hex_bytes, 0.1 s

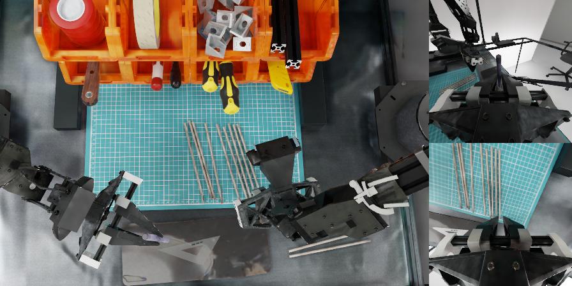R 138 752 43, -10 96 25, 96 3 29, 11. L -66 651 -32, 89 18 -42, -42 -1 -91, 7. Camera 791, 5 98 19, 100 -5 0

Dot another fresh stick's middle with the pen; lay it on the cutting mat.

7D784F7DF830807751D40800800800800800800FFF
